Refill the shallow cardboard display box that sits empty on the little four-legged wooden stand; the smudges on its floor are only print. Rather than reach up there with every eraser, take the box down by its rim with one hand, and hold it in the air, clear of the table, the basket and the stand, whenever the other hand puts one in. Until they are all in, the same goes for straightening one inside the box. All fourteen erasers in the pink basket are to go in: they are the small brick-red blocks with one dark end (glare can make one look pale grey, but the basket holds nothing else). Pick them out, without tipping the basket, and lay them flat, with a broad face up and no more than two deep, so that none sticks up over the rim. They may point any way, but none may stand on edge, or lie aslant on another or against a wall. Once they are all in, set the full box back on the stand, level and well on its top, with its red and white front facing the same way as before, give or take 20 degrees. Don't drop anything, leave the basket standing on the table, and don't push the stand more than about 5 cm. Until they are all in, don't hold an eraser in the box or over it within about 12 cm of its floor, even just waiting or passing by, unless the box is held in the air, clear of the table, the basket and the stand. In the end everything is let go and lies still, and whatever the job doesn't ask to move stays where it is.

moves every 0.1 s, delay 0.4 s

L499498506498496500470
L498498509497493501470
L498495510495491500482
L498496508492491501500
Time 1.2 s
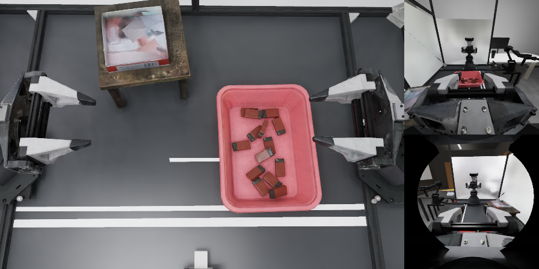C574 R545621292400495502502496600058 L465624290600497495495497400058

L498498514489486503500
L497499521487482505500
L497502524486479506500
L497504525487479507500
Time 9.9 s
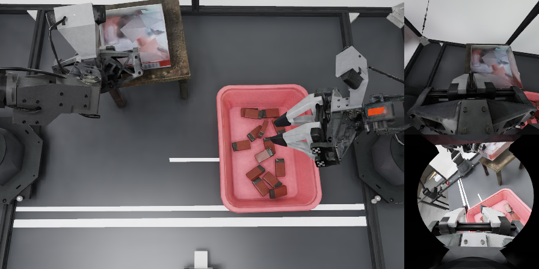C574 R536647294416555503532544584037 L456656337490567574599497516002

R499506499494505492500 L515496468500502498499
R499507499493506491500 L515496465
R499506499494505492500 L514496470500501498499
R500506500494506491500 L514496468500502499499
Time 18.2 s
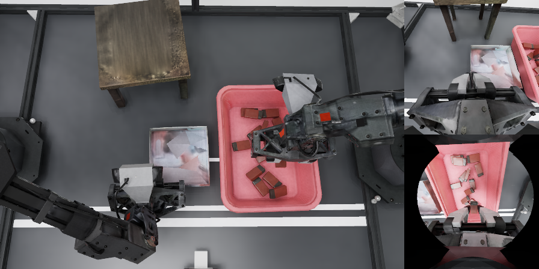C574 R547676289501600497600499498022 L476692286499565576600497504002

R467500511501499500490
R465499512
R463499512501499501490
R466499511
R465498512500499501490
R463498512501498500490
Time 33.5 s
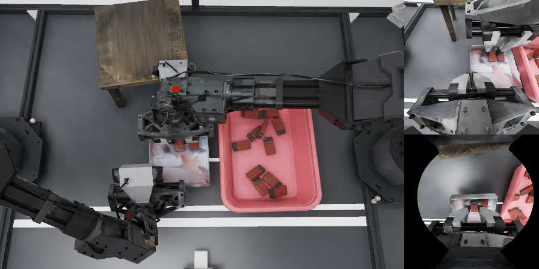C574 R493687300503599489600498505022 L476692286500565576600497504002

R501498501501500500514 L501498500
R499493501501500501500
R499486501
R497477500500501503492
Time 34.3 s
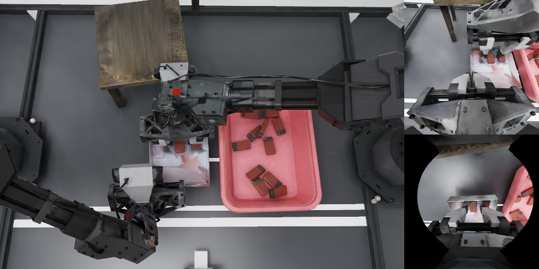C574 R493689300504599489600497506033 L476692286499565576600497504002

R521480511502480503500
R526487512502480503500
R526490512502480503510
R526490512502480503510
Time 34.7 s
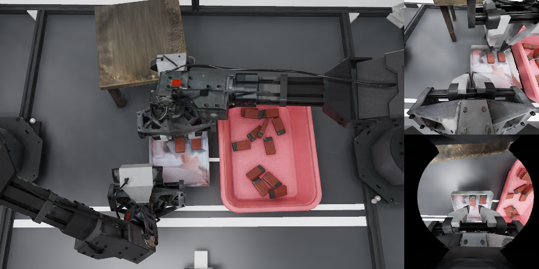C574 R495680301505599489599497512026 L476692286499565576600497504002

R527491511502479503506
R527491511502479503500
R527492511502479503500
R527493511502479503500
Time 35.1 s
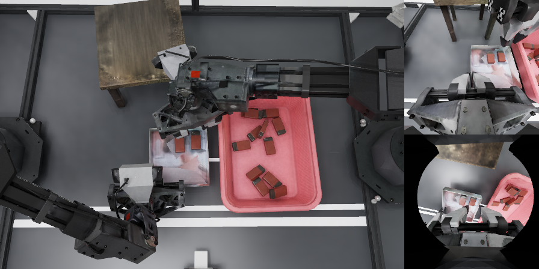C574 R503678305507599492592497538032 L476692286499565576600497504002

R527494511502480502500
R527495511502480502500
R527494511502480502500
R527495511502479502500
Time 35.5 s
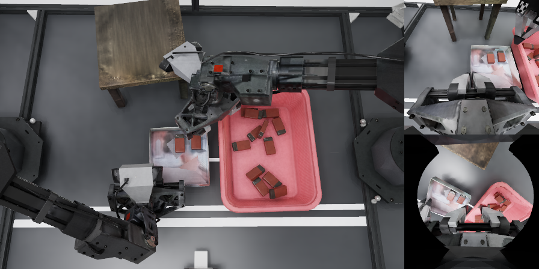C574 R513678309507600496578497562035 L476692286499565576600497504002

R527497511502479502500
R526498511502480502500
R518498507501488502500
R516501505501489502500
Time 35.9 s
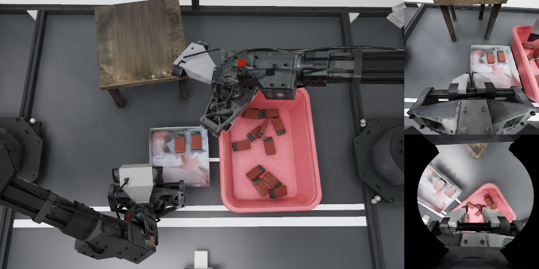C574 R522678314508600499558496581035 L476692286499565576600497504002

R514503504501488502500
R514503505501488502500
R511502504501492502500
R509503503500494501500
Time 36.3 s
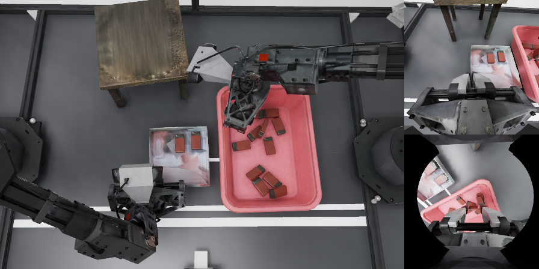C574 R529678317507600502539495592035 L476692286499565576600497504002

R508503503500493501500
R507504502500493502500
R507503503501493502500
R507504502501493501500
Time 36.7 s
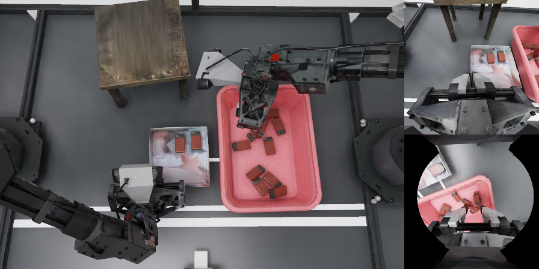C574 R533680319506600504527495596035 L476692286499565576600497504002

R507503502501494501500
R504501500500497502500
R503500500
R501499499
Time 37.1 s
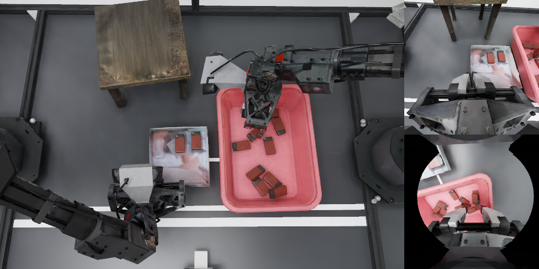C574 R535682320505600505517494598035 L476692286499565576600497504002

R501498499
R501498499
R501498499
hold
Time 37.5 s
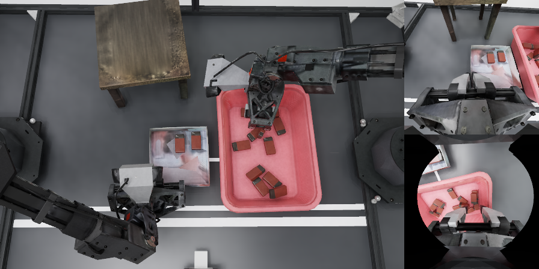C574 R536682321505600506513494599035 L476692286499565576600497504002

hold
hold
hold
hold
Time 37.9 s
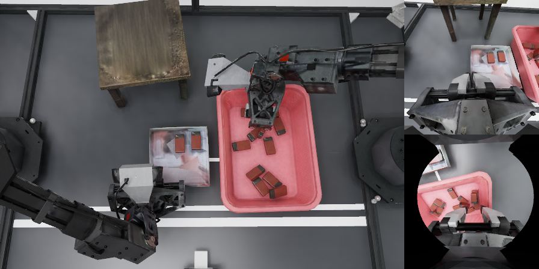C574 R536682321504600506513494599035 L476691286499565576600497504002

R499515498502494498500
R498530497505488496500
R499536498505487496500
R500535497504489496500
R501529500502494497500
R503525502501498498500
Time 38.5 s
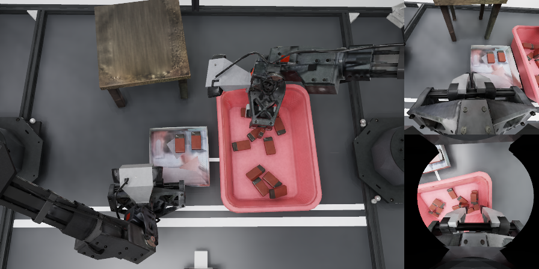C574 R536684321503600507510492599035 L476691286499565576600497504002

R503519501
R503516501
R502511500
R502508500
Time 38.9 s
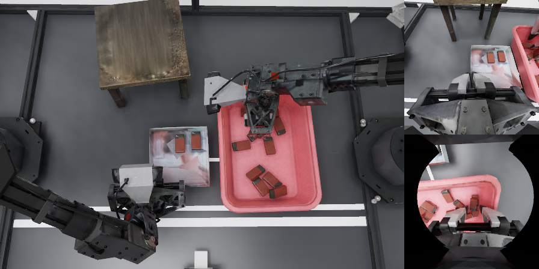C574 R536693321504599512500488599035 L476691286499565576600497504002

R502504500500500498478
R501501500500500499478
R500501501500500499487
R500502500500500499490
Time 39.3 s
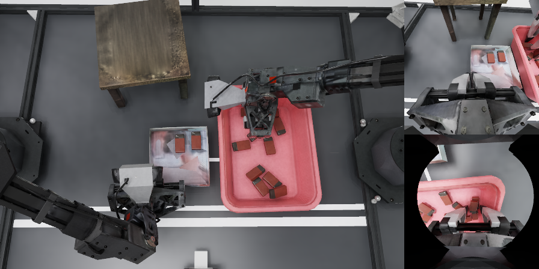C574 R536696322504599512499488599035 L476691286499565576600497504002

R498492500500500500490
R495480500500501501490
R494468500500503501490
R494462500500505501490
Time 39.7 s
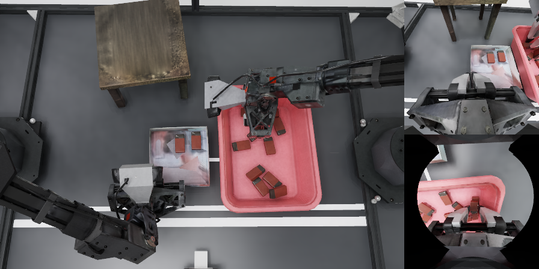C574 R536696322504599513499488599023 L476691286499565576600497504002

R495464499500510501490
R496467499501513501490
R488471499501509501490
R480473498501503500490
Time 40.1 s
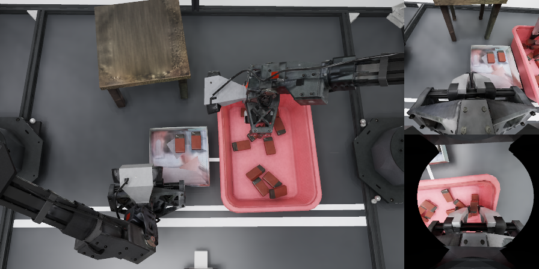C574 R536690322505599512501488599023 L476691286499565576600497504002

R482482498
R488493496
R494501496
R495502497
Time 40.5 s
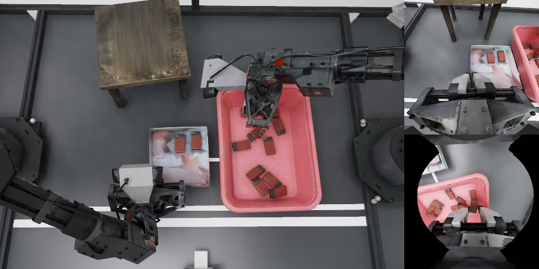C574 R535679322507599512513487598023 L476691286499565576600497504002

R495502497
R495502497
R496501497
R498500499
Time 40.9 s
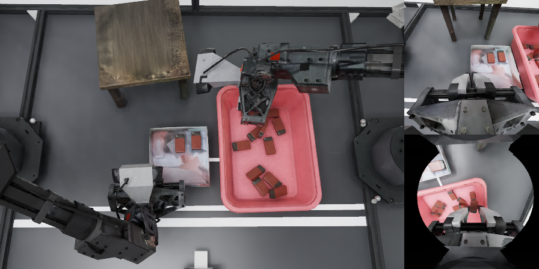C574 R532676322506599512513487598023 L476691286499565576600497504002

hold
hold
hold
R500501501501524503490
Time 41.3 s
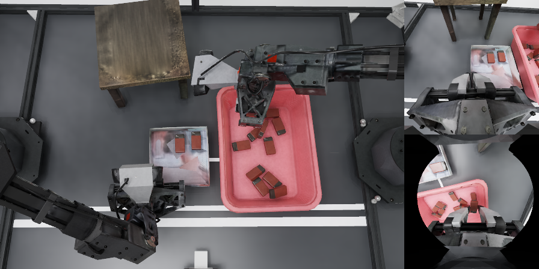C574 R531676321506599512512487598023 L476691286499565576600497504002

R500500501501547506490
R500500500502558508490
R500500501502560507490
R490500489499543505490
R480500477496524502490
R473500469495514501490
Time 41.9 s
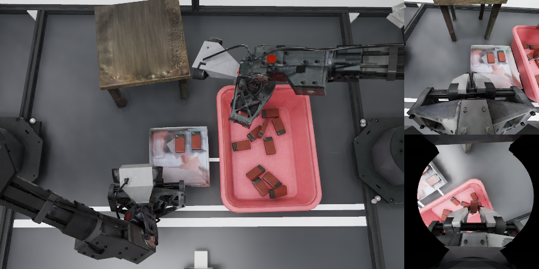C574 R531676321507599511549487586023 L476691286499565576600497504002

R480500477496508501490
R480500478496508501490
R477499476495511501490
R474500472495512501490
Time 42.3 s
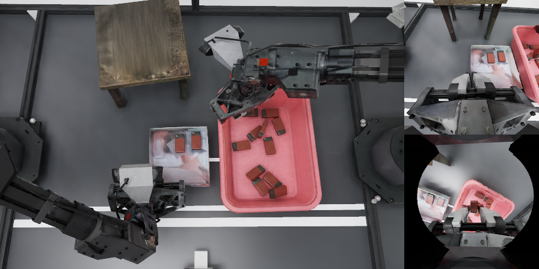C574 R527676316506600507586491550023 L476691286499565576600497504002

R472499468494513502490
R472499468493515502490
R477498475494513501490
R477498475495511501490
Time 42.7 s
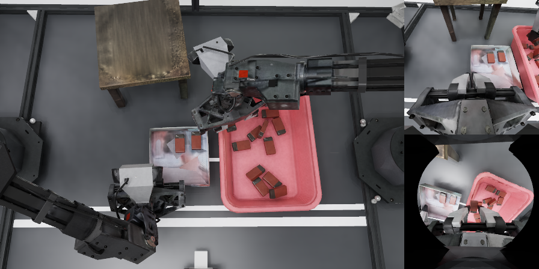C574 R520677309506600501591494540023 L476691286499565576600497504002

R474498473495511502490
R481497479497507502490
R485505483498502502490
R485512485
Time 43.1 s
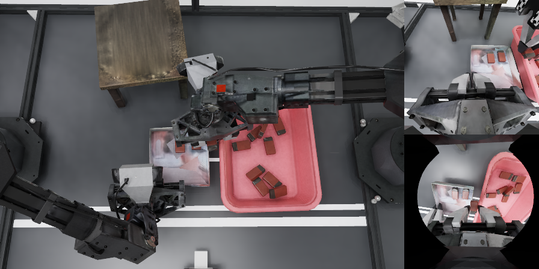C574 R510677297503600492598498522023 L476691286499565576600497504002

R493522491
R501527495500499499490
R505524499
R506521501
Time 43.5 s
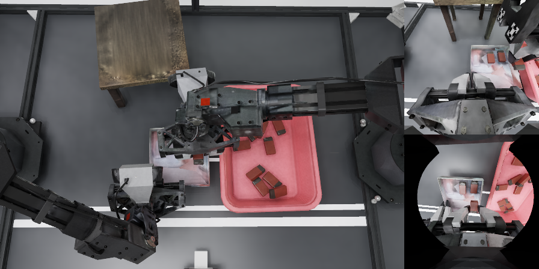C574 R503678290501599489599500514023 L476691286499565576600497504002

R505514501
R505510500
R505506500
R504504501
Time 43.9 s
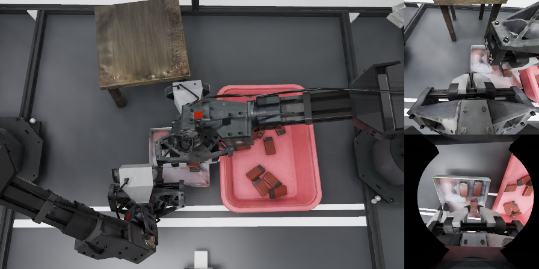C574 R501686288501599489599500514023 L476691286499565576600497504002

R502499500500500500514
R500496500
R500486502500500501500
R499477504501500502493
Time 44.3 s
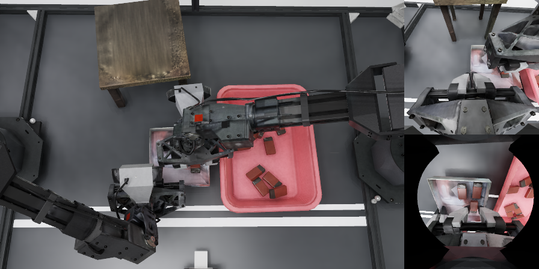C574 R502689288501599489599500513023 L476691286499565576600497504002

R499463505501500502491
R499450508501501503494
R513457511501500503500
R528471514502500503500
